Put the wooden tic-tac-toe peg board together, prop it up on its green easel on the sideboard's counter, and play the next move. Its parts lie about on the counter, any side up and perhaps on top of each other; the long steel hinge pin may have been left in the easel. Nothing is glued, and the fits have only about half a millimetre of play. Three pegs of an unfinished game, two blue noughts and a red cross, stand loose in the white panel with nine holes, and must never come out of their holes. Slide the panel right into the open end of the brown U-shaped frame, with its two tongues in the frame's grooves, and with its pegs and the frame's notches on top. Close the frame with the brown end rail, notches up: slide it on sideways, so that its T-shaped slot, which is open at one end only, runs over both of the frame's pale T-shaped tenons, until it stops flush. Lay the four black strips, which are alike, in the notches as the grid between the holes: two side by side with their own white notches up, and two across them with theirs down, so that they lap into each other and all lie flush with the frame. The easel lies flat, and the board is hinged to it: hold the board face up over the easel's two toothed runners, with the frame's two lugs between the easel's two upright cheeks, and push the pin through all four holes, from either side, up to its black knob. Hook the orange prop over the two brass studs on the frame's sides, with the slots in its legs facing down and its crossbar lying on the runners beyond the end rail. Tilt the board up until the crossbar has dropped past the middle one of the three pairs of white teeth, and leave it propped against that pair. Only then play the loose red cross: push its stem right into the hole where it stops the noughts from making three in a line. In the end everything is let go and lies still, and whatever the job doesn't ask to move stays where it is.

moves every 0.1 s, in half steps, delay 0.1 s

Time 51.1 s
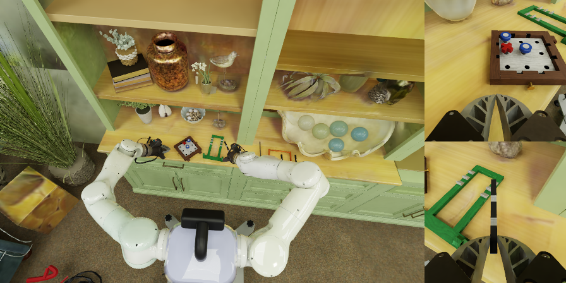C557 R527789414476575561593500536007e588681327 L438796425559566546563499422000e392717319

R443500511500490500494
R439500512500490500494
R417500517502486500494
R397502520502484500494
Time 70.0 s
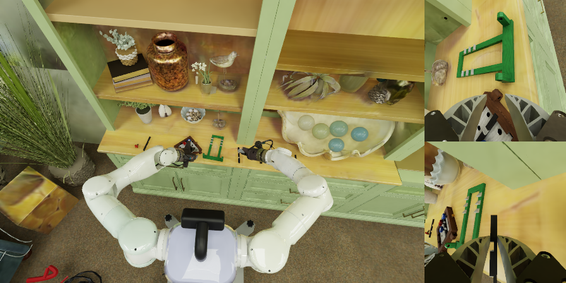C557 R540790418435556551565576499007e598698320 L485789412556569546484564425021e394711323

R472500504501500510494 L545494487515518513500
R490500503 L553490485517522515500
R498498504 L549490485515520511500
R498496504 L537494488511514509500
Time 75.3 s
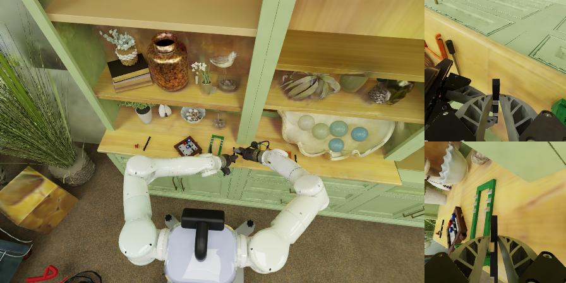C557 R537790419432553551562579500019e597700321 L537791404554569548421562500007e428708345

hold
hold
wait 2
R512494493
R521486485
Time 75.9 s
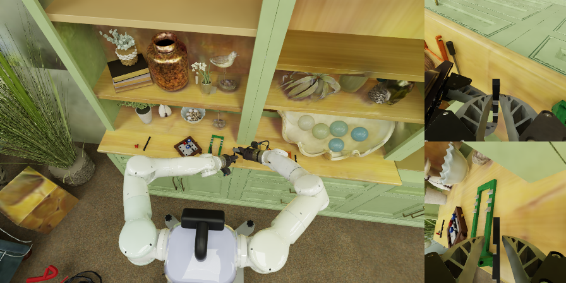C557 R537789418432553551562579500020e598699320 L537791404554569548421562500007e428709345

R535476476
R540470470
R552470467
R556474465
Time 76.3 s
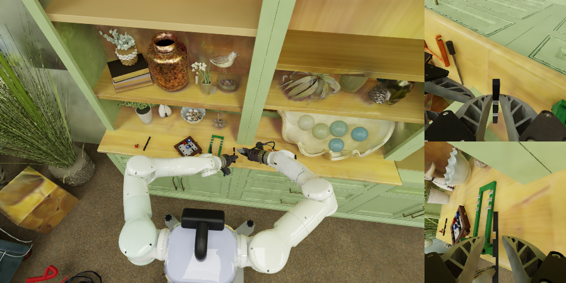C557 R545783413432553551562579500020e603696314 L537791404554569548421562500007e428708345

R554480469 L482496505498496506494
R546484473 L465492510499490510494
R543486475 L443484513497484514494
R545486475 L429484514495480520494
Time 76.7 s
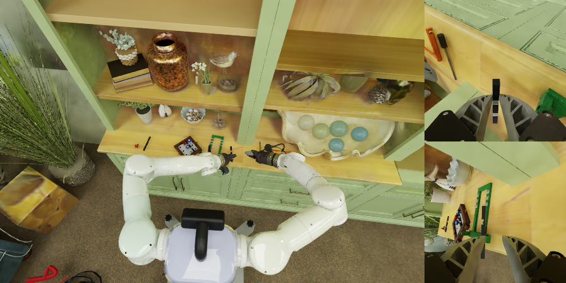C557 R555780407432553551562579500020e608694306 L529790406545573551417556493007e427706345

R545486475 L431484518497482518494
R545486475 L441488514497484516494
R525492486 L450496509497486514494
R508498496 L464496506497490510494
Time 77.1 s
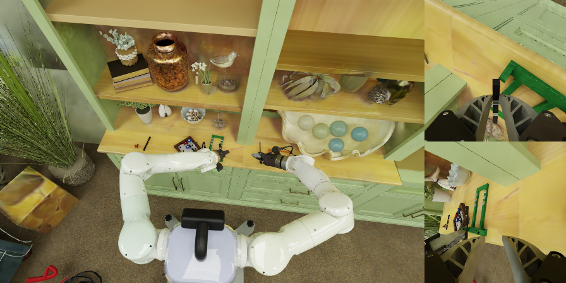C557 R563777403432553551562579500020e611693301 L516787410529579554413545481007e426701345

L456498507497490512494
L443498513497486516494
L443498515497484516494
L451498513497486514494
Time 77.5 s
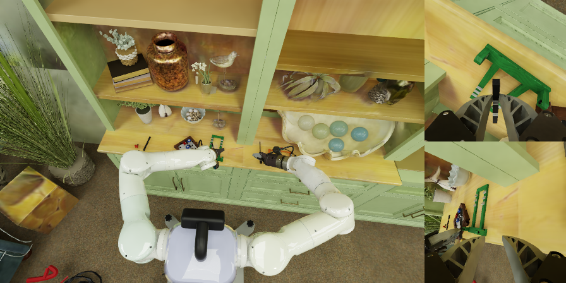C557 R562777403432553551562579500020e611693300 L505787412515583554411535471007e426698346

L461500510497488512494
L461500510497490510494
L453502511497486512494
L439502514497482516494
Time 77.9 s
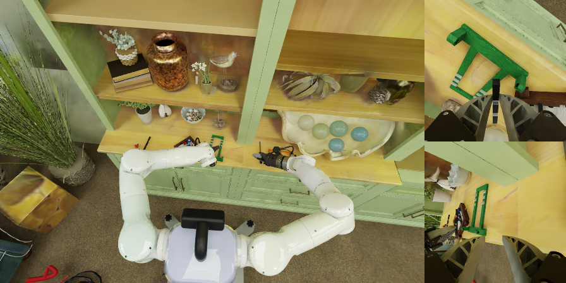C557 R563777403432553551562579500020e611693300 L496787415503585553412527462007e428696346

L447502513497486516494
L461502510497490512494
L460504508497490512494
L453506511497488514494
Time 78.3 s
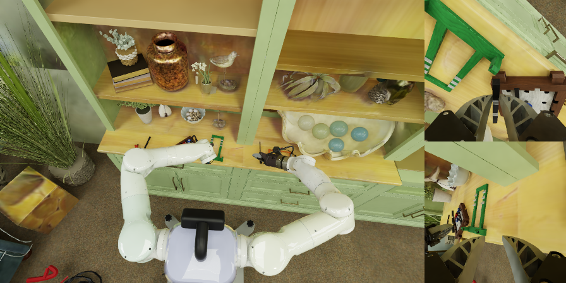C557 R563777403432553551562579500020e611693300 L485788417489586550414517453007e430695347

L437510514497482518494
L425512517495478520494
L435514516495482518494
L449514513497486516494
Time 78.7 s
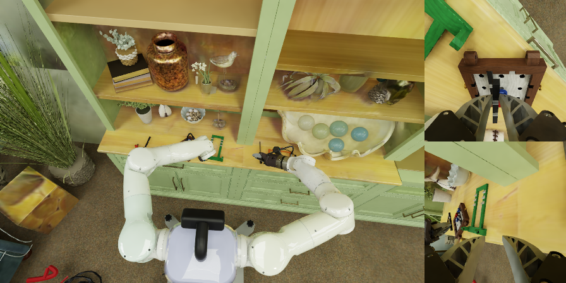C557 R563777403432553551562579500020e611693300 L471789421472584545419505441007e433696347

L470520504497492510494
L486526501498496504494
L496518498e512498501
L500508498e508492502
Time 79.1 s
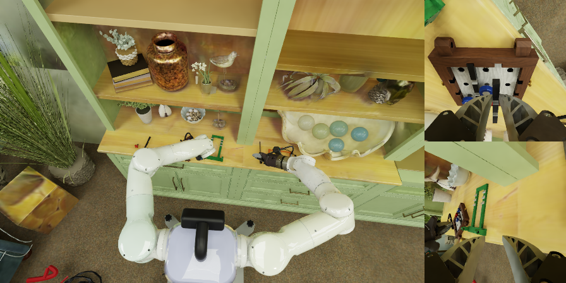C557 R563777403432553551562579500020e611693300 L467794421466584542422500437007e436697348

hold
hold
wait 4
L500508500
L500514498498500502494
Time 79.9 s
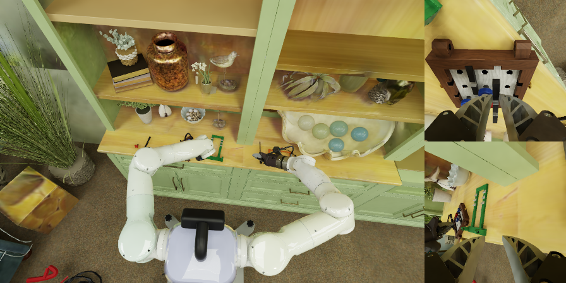C557 R563777403432553551562579500020e611693300 L467793421466584543422500438007e437697348

L498518498
L498518498496498502494
L498514498
L500510498
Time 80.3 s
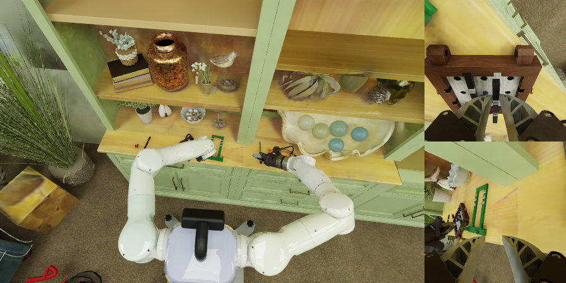C557 R563777403432553551562579500020e611693300 L467796421465584542422498437007e439698348

L500510496
L500512496e504496500
L500512496e506494502
L502504500
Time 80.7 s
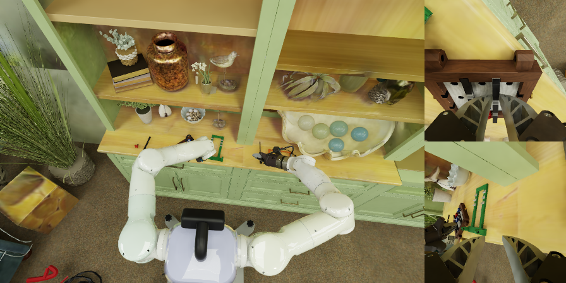C557 R563777403432553551562579500020e611693300 L467798421465584541422498437007e440698348

L502502498
L502502498498500498494
L502504498496502496494
L500504500496500494494
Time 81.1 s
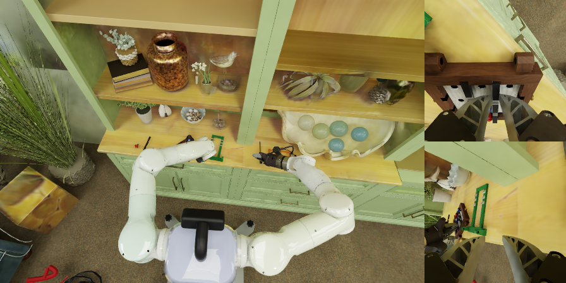C557 R563777403432553551562579500020e611693300 L467798420465585540422498437007e440698348

L500504500494500494494
hold
hold
hold
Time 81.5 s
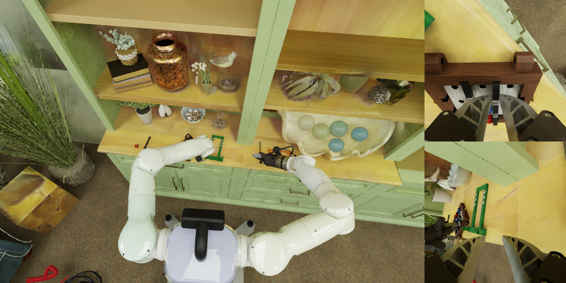C557 R563777403432553551562579500020e611693300 L467799420467586538422498438007e439698348

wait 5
L500494500
L498488500
L498480500
L500474502500498500494
L500472502
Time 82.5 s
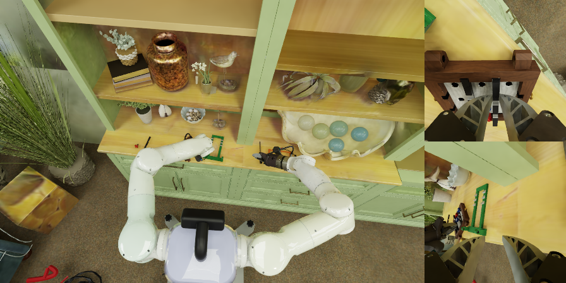C557 R563777403432553551562579500020e611693300 L467796420468587537422498437007e438697348

L500470502500498498494
L500484502
L500498502
hold
